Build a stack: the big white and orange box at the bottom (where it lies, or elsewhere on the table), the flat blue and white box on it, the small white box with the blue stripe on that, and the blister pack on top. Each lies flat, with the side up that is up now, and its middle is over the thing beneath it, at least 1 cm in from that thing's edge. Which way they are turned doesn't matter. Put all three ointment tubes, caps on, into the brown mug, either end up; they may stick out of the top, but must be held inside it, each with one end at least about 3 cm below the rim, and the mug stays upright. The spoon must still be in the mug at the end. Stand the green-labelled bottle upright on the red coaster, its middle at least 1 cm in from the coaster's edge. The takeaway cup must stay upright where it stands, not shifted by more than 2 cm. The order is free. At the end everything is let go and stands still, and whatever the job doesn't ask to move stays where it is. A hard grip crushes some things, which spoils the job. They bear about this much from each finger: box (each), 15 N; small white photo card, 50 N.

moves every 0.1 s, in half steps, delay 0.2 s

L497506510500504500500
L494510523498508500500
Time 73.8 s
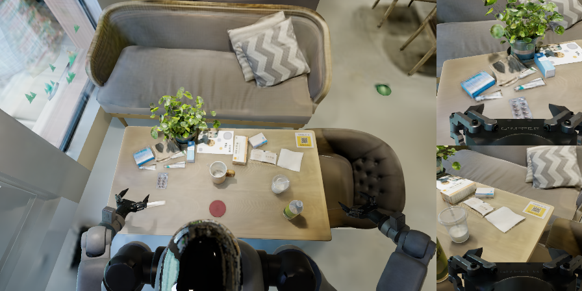C564 R636771321464558573589498546102e606721199 L402773330520559578596503473102e398724183

L489518539498512502500e422498545
L486524547498516502500e407492558
L481532554496518502500
L477534560494520501500
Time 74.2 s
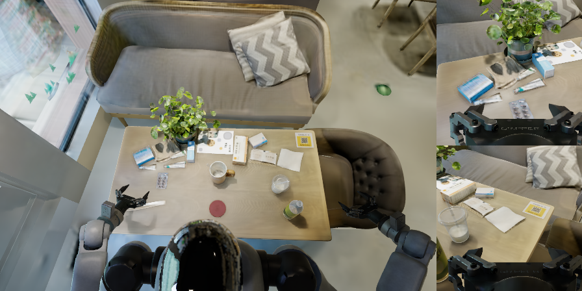C564 R636771321464558573589498546102e606721199 L401776336526560576594504465102e388724190

L477534564494520501500e407488590
L473536565496520502500e414478594
L475540560496520504500
L475540560494520503500
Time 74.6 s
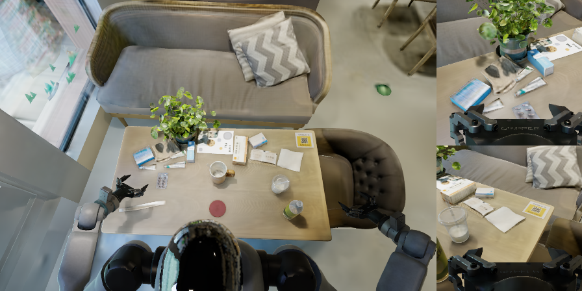C564 R636771321464558573589498546102e606721199 L398781349537562569587503451102e371722208

L475538560494520503500
L471538563496518502500
L473540559494518503500
L471540559494520503500e465474607
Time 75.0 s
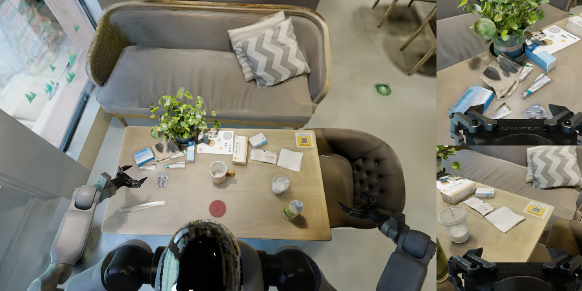C564 R636771321464558573589498546102e606721199 L395788362546565561578503438102e359719228

L469538561496520502500
L467544561494518503500
L469544559494518505500
L469538563496518504500
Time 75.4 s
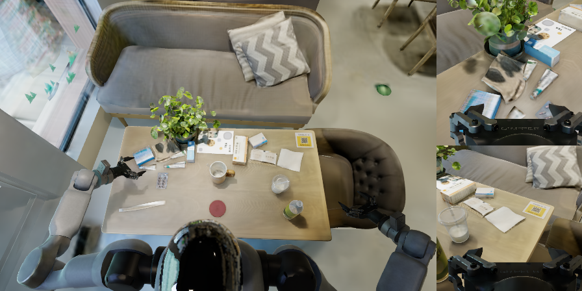C564 R636771321464558573589498546102e606721199 L391797375555567549565502424102e356719251

L475538558496516502500
L476532552496512500500
L480526542498510500500
L483522534498508500500
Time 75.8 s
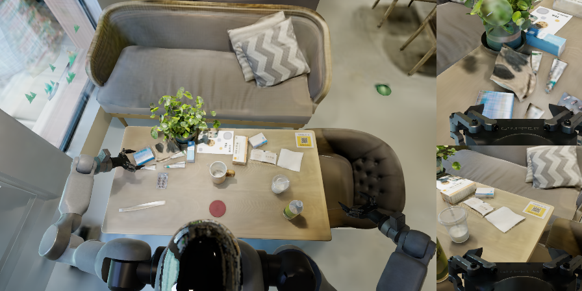C564 R636771321464558573589498546102e606721199 L388803385560569541555502417102e361726269

L486518525496506500500
L488514519
L489512517498504500500
L493512511
